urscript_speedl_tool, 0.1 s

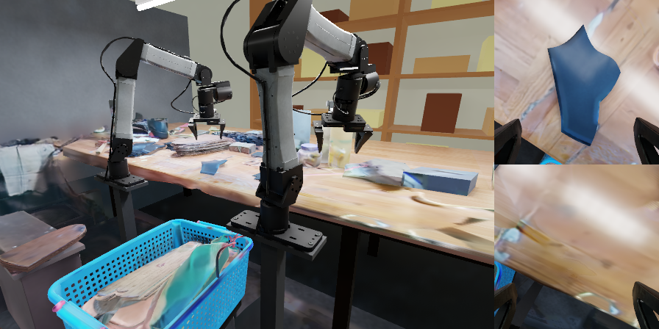R 252 159 717, 1 97 25, 100 1 -9, 97. L -159 183 1063, -1 97 26, 100 0 4, 97. Camera 316, 0 28 96, 100 1 0

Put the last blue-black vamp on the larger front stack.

speedl(in_tool([0.000, 0.000, 0.000, 0.00, 0.00, 0.00]), a=5) # right
rq_move(0) # right
speedl(in_tool([-0.080, 0.008, 0.066, 0.00, 0.00, 0.00]), a=5) # left
rq_move(3) # left
